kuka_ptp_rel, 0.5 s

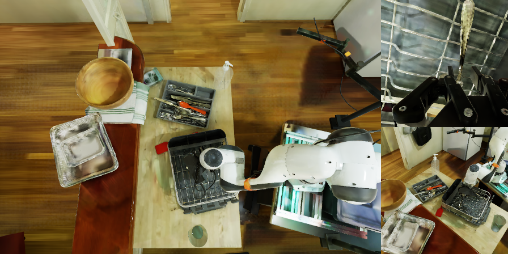R joints 41 12 -31 -132 -2 144 149, 533 71 89, 6 -11 -99, 68 -73 12, 30. Camera 565 249 1239, 7 -28 -96, -97 -26 0

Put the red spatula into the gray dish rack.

PTP_REL {A1 -2.73, A2 3.11, A3 -0.24, A4 18.53, A5 5.86, A6 -14.58, A7 -3.50}
GRIP(68.5)
